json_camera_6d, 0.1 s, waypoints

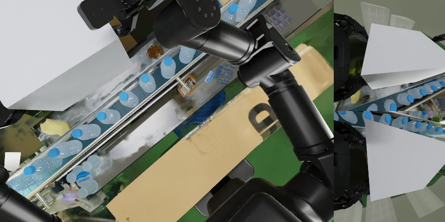R -190 -279 523, -65 -16 74, -43 -72 -54, 95. L -432 -85 508, -6 -67 74, 40 66 63, 95. Camera 1082, 0 -5 -100
{"right": {"position": [-0.190, -0.279, 0.523], "rotation": [-0.625, 0.671, -0.400, -0.435, -0.724, -0.535], "gripper": 0.095}, "left": {"position": [-0.432, -0.085, 0.508], "rotation": [0.915, -0.333, -0.227, 0.399, 0.663, 0.634], "gripper": 0.095}}

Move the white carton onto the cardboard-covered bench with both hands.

{"right": {"position": [-0.203, -0.258, 0.515], "rotation": [-0.586, 0.698, -0.412, -0.456, -0.704, -0.544], "gripper": 0.095}, "left": {"position": [-0.410, -0.098, 0.505], "rotation": [0.930, -0.281, -0.235, 0.366, 0.680, 0.635], "gripper": 0.095}}
